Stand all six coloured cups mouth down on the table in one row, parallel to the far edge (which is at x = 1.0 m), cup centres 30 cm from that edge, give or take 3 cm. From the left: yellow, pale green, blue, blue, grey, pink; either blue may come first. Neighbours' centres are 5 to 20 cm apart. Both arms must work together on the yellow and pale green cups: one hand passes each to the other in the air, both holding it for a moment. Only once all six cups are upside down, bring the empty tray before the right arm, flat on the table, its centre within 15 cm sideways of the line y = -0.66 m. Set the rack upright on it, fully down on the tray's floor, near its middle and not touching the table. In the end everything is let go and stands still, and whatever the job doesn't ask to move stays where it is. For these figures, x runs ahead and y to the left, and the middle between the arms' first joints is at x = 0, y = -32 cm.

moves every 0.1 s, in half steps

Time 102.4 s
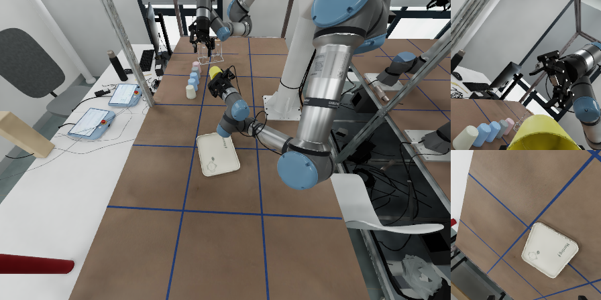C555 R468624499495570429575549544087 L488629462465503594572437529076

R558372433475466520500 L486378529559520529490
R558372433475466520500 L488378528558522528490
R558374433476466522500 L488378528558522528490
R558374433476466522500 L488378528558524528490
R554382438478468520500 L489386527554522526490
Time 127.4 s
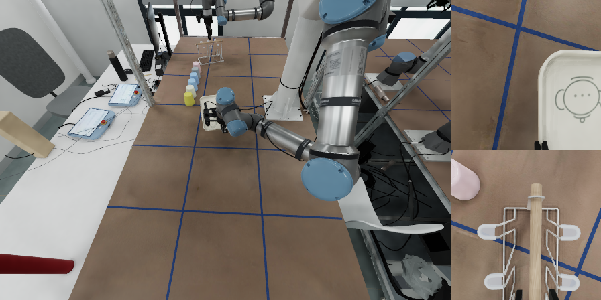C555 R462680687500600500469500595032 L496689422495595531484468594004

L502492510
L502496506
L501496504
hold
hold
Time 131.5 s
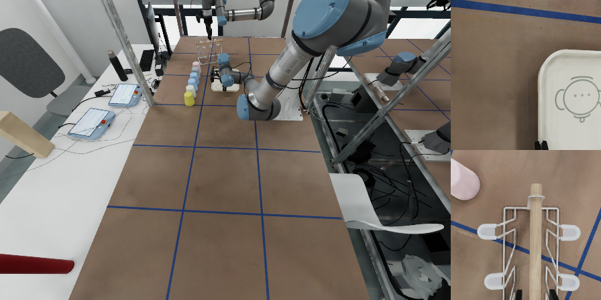C555 R462680687500600500469500595032 L497717548501595531504469595004

hold
hold
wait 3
R497512500 L498510501
R494522499 L498518501
R492534499 L498528501
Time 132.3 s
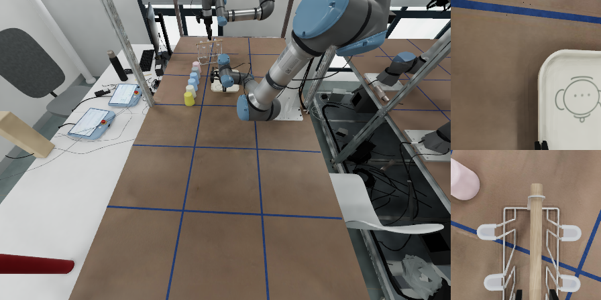C555 R462681687500600500469500595032 L497718547501595531504469595004

R492530499 L500524503
R492536499 L502526506
R494538499 L505528507
R497534500 L505524507
R497532500 L505522507
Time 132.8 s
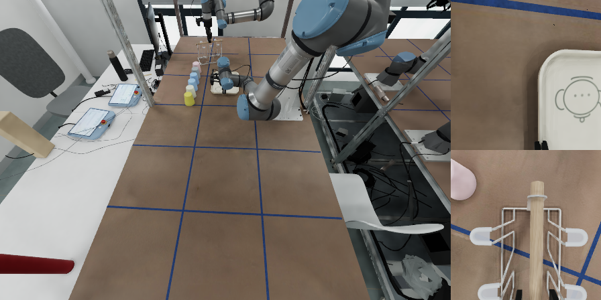C555 R461687686500600500469500595032 L497722546501595531504469595004

R500530500 L505520507
R500526500 L505516507
R501524502 L505514507
R501516502500500500467 L503510505502502499522
R501510502500500500467 L503506505502502499522
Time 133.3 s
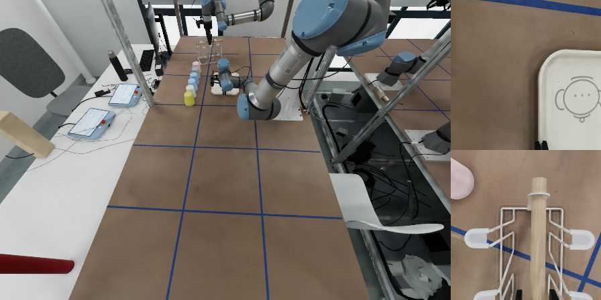C555 R461690686500600500469500595032 L497725546501595531504469595004

R501504502500500500467 L503504505502500499522
R501500502 L503502505500500500522
R501498502500500500481 L503500505500500500514
R501496502500500500484 L503500505
R503480500500500500484 L502482496
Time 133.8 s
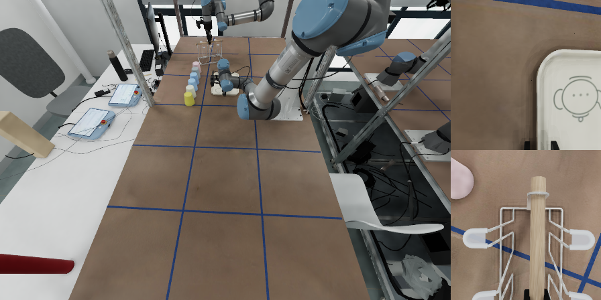C555 R461690686500600500469500595016 L497725547501595532504468595026

R505462497500500500484 L501466484
R521442485 L496444456
R538426474 L491430428
R564414455 L484418397500500500540
R584408442 L481408374500500500540
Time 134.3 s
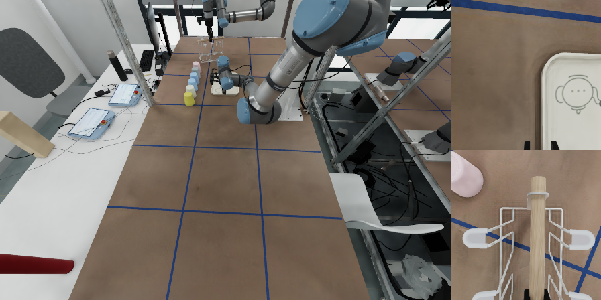C555 R465682683500600500469500595016 L497717541501595532504468595026

R598402431 L480404360500500500540
R609400426 L479400351500500500540
R586424442 L484424382500500500540
R582430446 L485430388500500500535
R577436446 L486434395500500500521
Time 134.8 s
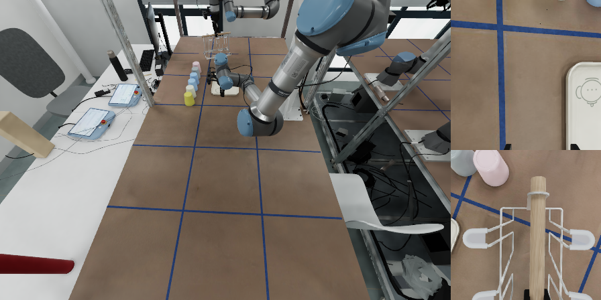C555 R478670675500600500469500595016 L494705524501595532504468595066

R567442453 L488442406498500501521
R561448458 L488448416498500501515
R543464470 L491462438
R528476481 L493476459
R515488490 L494486475
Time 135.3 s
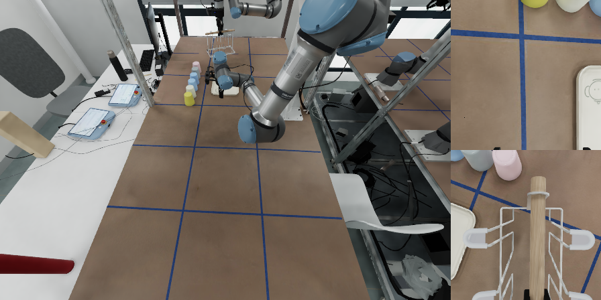C555 R487663668500600500469500595016 L493697512501595532504468595087

R508494494 L497494485
R503496498 L498498490
L499500491
L498500494
L499500496
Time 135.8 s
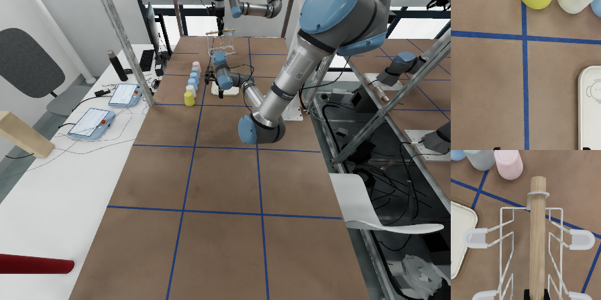C555 R488662668500600500469500595016 L492696511501595531504469595087

hold
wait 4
R496506481500492500490
R486522424503466498490
R481544340506428498490
R485568245507386495490
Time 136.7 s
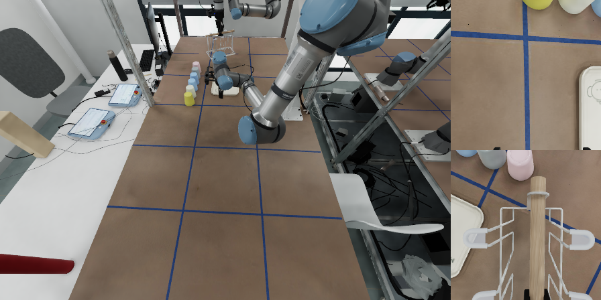C555 R486664660501600501457499590016 L492696510501595531504469595087

R490558273505400497490
R511570212503376498490
R517552279502408499490
R542562227499390498490
R539546290499416498490
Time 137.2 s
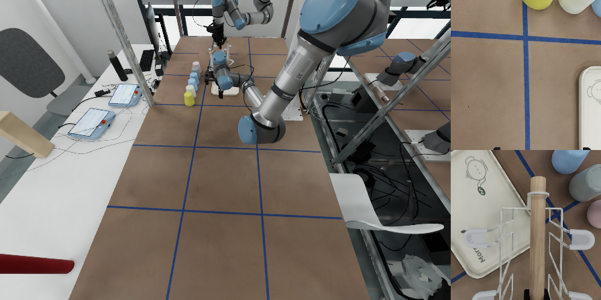C555 R487674623500600504415498553016 L492696510501595531504469595087

R563550251494402499490
R578546248492402499490
R566534298492422499490
R563526332493436500490
R544516391494460499490
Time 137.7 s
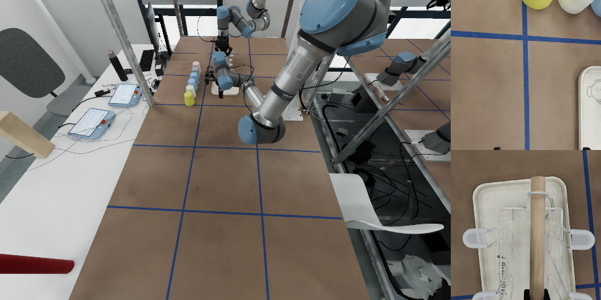C555 R496680591500600501401500512016 L492696510501595531504469595087

R528508435497476500490
R516504464497486500490
R509502482500492500490
R505500489
R503500493
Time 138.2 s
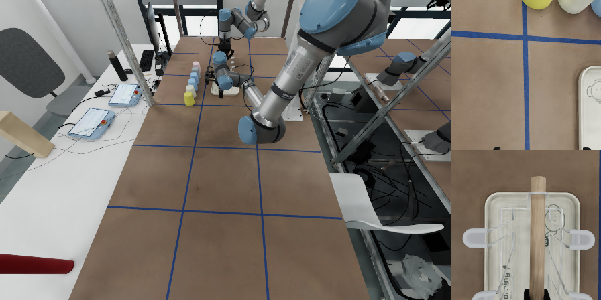C555 R498681585500600500400500504016 L492696510501595531504469595087

R502500496
hold
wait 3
R498512501
R497524502
R497526502
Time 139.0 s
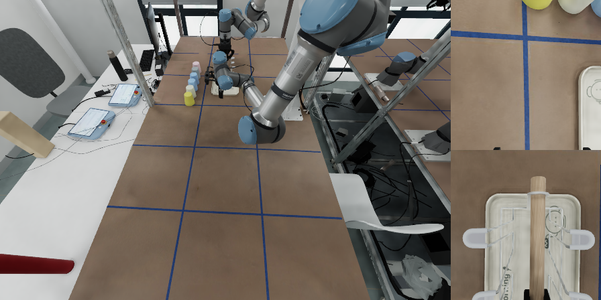C555 R498681584500600500400500503016 L492696510501595531504469595087

R498534504
R498536504
R500536503
R500534503
R500528503
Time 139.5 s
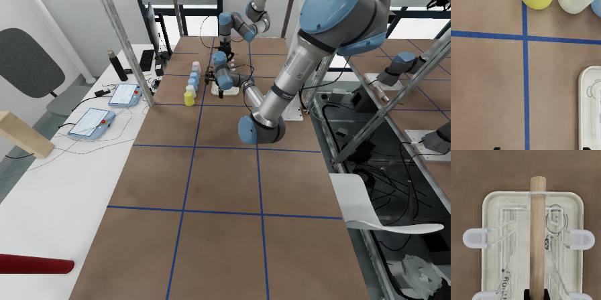C555 R498686584500600500400500503016 L492696510501595531504469595087

R500522503
R500516503500502500517
R500512503500502500517
R500508503500502500517
R500506503500500500517
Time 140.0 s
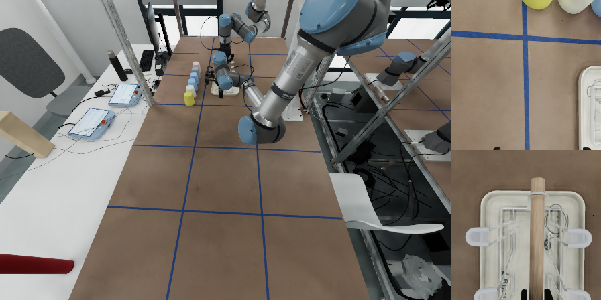C555 R498688584500600500400500504027 L492696510501595531504469595087

R501506504500500500510
R501504504
R500488503
R500472503
R501444502
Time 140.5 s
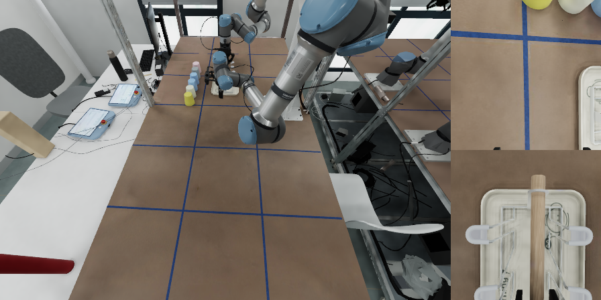C555 R498688585500600500400500504032 L492696510501595531504469595087

R499418498
R499402498500500500540
R499394498500500500540
R499404498500500500540
R499416498500500500540
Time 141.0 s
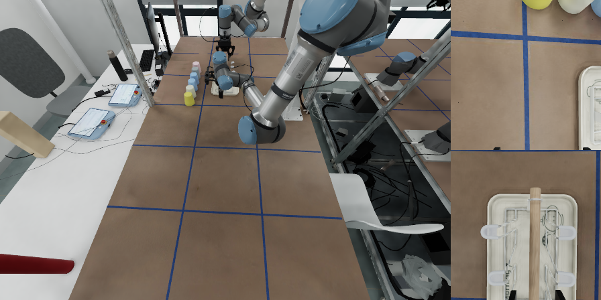C555 R498675585500600500400500504053 L492696510501595531504469595087

R499442498500500500540
R500462500500500500527
R500478500500500500515
R500486500498500501515
R499490498
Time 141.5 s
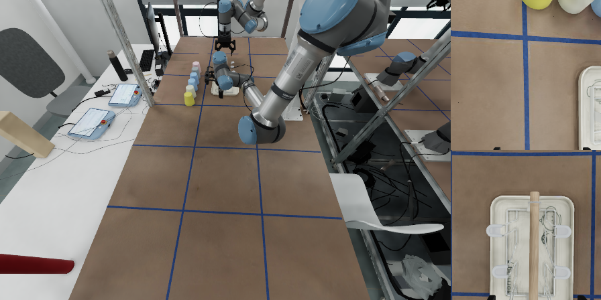C555 R498669585500600500400500504087 L492696510501595531504469595087

R499492498
R499494498
hold
hold
hold
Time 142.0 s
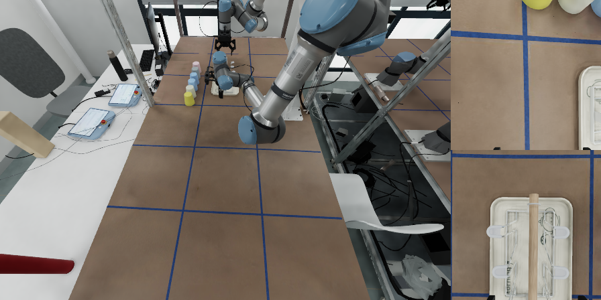C555 R498668584500600500400500504087 L492696510501595531504469595087

hold
hold
hold
hold
hold
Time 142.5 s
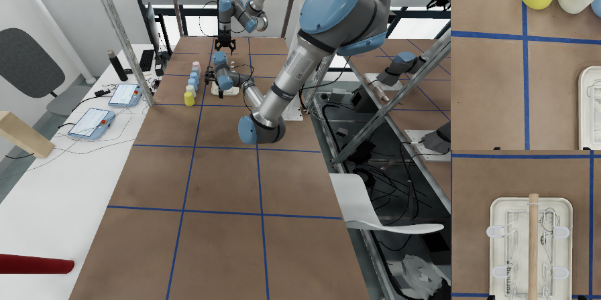C555 R498668584500600500400500504087 L492696510501595531504469595087

hold
hold
hold
hold
hold
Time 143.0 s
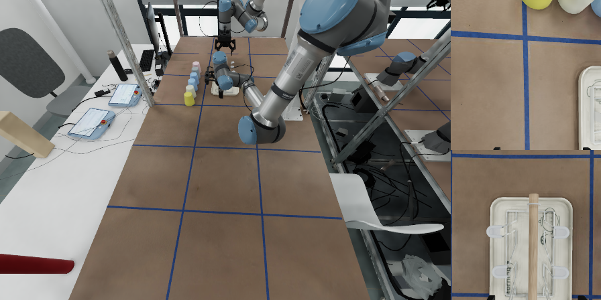C555 R498668584500600500400500504087 L492696510501595531504469595087

done
